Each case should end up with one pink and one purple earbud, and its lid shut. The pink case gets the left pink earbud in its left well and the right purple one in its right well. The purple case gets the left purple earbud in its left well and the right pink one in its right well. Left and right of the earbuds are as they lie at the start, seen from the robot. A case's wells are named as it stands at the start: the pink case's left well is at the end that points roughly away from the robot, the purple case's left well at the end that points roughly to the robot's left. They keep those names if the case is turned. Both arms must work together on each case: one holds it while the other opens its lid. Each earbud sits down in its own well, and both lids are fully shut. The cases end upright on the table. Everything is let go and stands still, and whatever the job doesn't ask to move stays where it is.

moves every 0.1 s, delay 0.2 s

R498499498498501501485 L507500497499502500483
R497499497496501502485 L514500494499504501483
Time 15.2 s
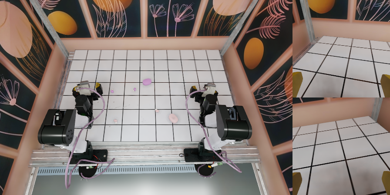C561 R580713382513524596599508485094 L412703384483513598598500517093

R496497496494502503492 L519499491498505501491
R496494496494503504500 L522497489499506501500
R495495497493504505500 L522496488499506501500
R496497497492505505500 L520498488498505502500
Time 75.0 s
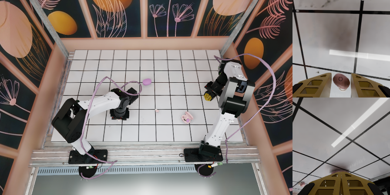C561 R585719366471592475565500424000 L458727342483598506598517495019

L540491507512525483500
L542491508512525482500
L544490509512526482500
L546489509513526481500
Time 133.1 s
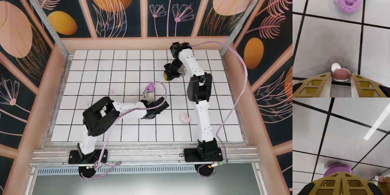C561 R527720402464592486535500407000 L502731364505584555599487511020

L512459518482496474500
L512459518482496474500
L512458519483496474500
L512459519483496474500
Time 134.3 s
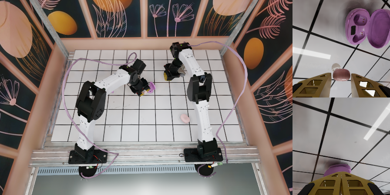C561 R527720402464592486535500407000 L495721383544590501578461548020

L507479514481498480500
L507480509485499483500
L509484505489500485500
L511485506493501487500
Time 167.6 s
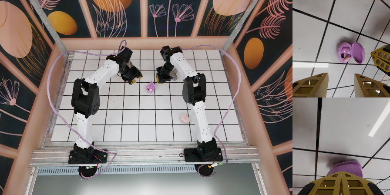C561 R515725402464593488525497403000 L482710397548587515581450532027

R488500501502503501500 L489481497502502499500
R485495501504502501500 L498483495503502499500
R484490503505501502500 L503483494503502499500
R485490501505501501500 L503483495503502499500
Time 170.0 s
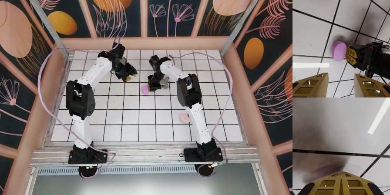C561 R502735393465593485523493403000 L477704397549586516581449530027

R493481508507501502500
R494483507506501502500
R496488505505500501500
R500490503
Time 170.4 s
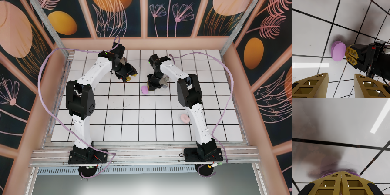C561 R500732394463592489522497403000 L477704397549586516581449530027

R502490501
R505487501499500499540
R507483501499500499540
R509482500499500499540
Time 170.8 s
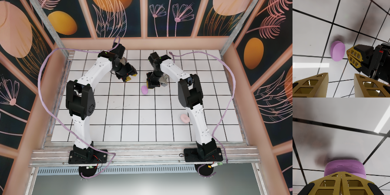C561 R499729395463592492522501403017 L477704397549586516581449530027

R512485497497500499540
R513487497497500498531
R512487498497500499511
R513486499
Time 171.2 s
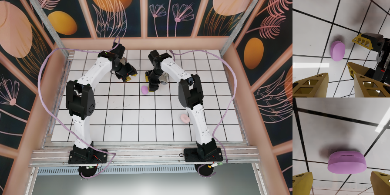C561 R499725395462592493522502403078 L477704397549586516581449530027

R514486499
R513488499
R511490499
R510492498
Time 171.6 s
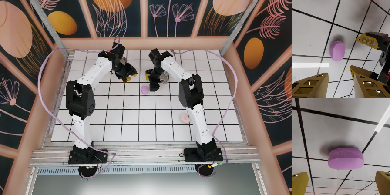C561 R500723396462592493521501402078 L477704397549586516581449530027

R509493498
R509494498
R509494499
R508495499
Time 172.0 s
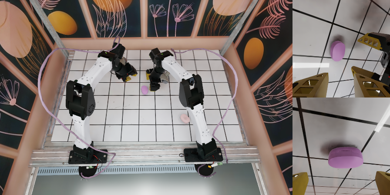C561 R501722395463592492521500402078 L477704397549586516581449530027

R505497499
R502500498
R499500498
hold
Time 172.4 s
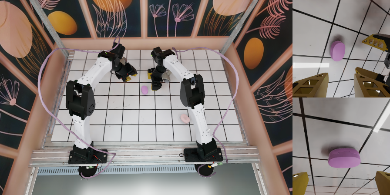C561 R503721396463593491522500402078 L477704397549586516581449530027

hold
R498501500
hold
hold
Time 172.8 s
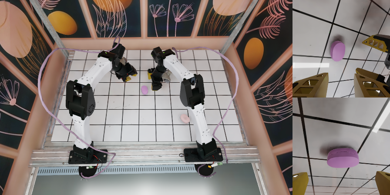C561 R503721395463593491522499402078 L477704397549586516581449530027

hold
hold
hold
hold
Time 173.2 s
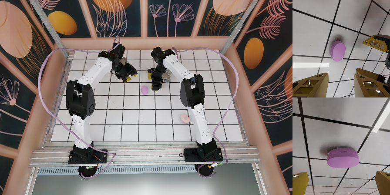C561 R503721395463593491522499402078 L477704397549586515581449530027

hold
hold
hold
hold
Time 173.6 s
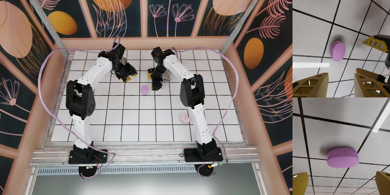C561 R503721395463593491522499402078 L477704397549586515581449530027

hold
hold
hold
hold
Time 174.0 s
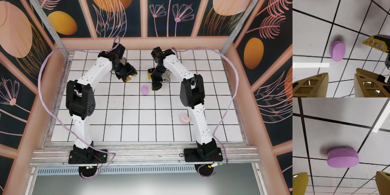C561 R503721395463593491522499402078 L477704397549586515581449530027

done
